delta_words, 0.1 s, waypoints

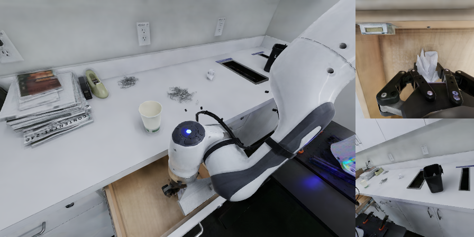R 46 575 192, 3 100 -1, -85 2 -52, 48. Camera 448, 4 70 71, 100 -6 0

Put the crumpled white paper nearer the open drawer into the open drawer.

R left 9 down 10 near 1 tipaway 1 cw 1 tipleft 2 close 40
